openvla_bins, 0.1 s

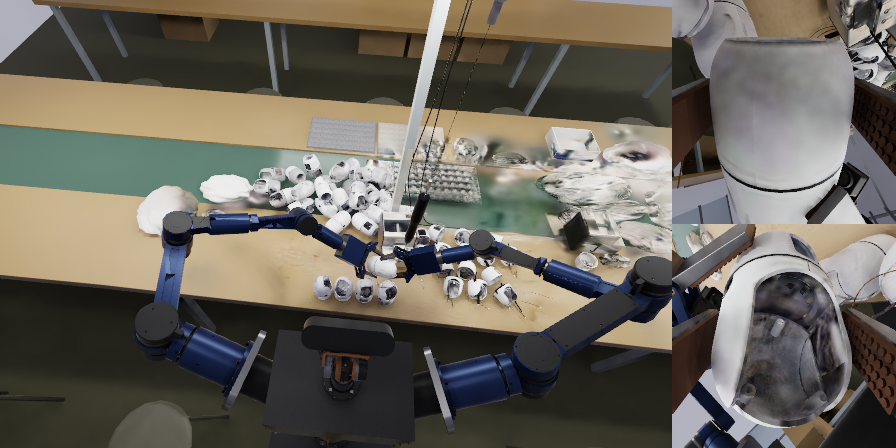R 170 148 1200, -85 22 48, 41 85 33, 68. L 150 149 1235, 73 44 53, 39 -89 21, 73. Camera 1285, 3 -55 -83

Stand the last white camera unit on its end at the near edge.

131 130 130 128 128 128 205 124 126 126 128 128 128 255
